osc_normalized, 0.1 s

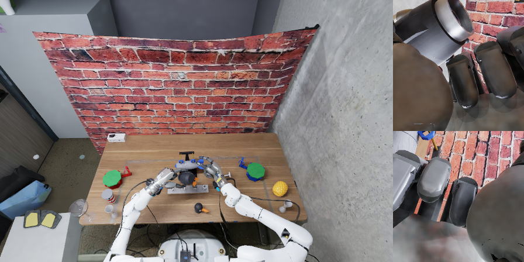R 567 -59 308, 22 97 3, -80 16 58, 77, tips -78 -121 230, -73 -217 229, -30 -140 134, -6 -137 140, 10 -146 127. L 486 31 258, 11 -82 -55, 90 -16 41, 71, tips -69 131 220, -71 218 219, -28 154 120, -7 157 116, 12 162 110. Camera -71 -41 1339, 65 0 -76, -2 -100 -1

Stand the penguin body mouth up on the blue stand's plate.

[-0.063, -0.073, -0.028, 0.083, -0.044, -0.054, -0.44, 0.006, -0.014, 0.002, 0.006, 0.019, 0.004, 0.000, 0.000, 0.000, 0.000, 0.000, 0.000, 0.000, 0.000, 0.000, -0.038, -0.055, -0.015, -0.129, 0.177, -0.046, 0.43, 0.000, 0.000, 0.000, 0.000, 0.000, 0.000, 0.000, 0.000, 0.000, 0.000, 0.000, 0.000, 0.000, 0.000, 0.000]
